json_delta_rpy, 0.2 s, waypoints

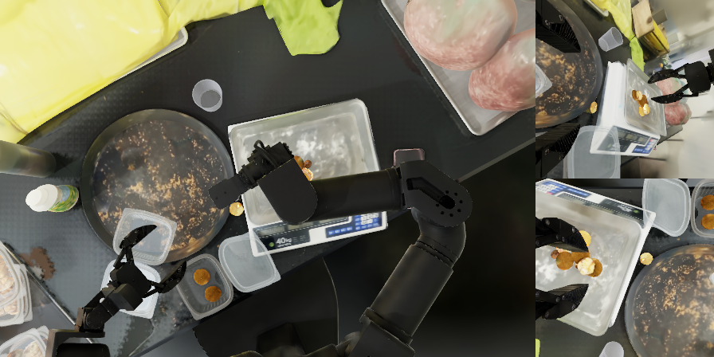R 388 -217 181, 0 0 -100, 99 14 0, 50. L 336 53 165, 31 -83 -47, -94 -21 -25, 102. Camera 319 -188 1396, 5 -2 -100, -42 -91 0

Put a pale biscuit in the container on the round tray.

{"right": {"position": {"x": 2.4, "y": -7.1, "z": -2.0}, "rotation": {"roll": 0.0, "pitch": 0.0, "yaw": -2.7}}, "left": {"position": {"x": 5.6, "y": -56.8, "z": -38.9}, "rotation": {"roll": 4.7, "pitch": 0.1, "yaw": -13.5}, "grip": 0.57}}
